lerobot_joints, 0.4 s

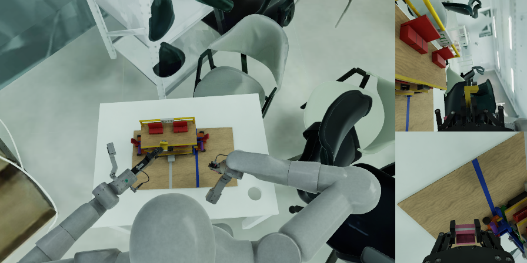R joints 88 55 -115 -120 -18 7 52, 350 -133 103, 21 20 -96, 41 87 27, 29. L joints -5 60 42 -113 -125 5 -12, 412 87 211, 65 -75 -9, -7 -18 98, 7. Camera 18 -35 1278, 40 -2 -92, -7 -100 -1
{"right_j1.pos": 88.4, "right_j2.pos": 55.0, "right_j3.pos": -114.7, "right_j4.pos": -119.9, "right_j5.pos": -17.6, "right_j6.pos": 6.8, "right_j7.pos": 52.1, "right_grip.pos": 41, "left_j1.pos": -4.8, "left_j2.pos": 59.9, "left_j3.pos": 42.0, "left_j4.pos": -113.0, "left_j5.pos": -124.7, "left_j6.pos": 5.3, "left_j7.pos": -12.3, "left_grip.pos": 11}

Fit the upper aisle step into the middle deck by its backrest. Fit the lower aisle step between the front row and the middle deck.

{"right_j1.pos": 90.6, "right_j2.pos": 48.7, "right_j3.pos": -115.8, "right_j4.pos": -120.6, "right_j5.pos": -23.9, "right_j6.pos": 8.7, "right_j7.pos": 56.4, "right_grip.pos": 0, "left_j1.pos": -1.7, "left_j2.pos": 51.1, "left_j3.pos": 46.5, "left_j4.pos": -101.8, "left_j5.pos": -120.2, "left_j6.pos": 5.1, "left_j7.pos": -23.3, "left_grip.pos": 0}
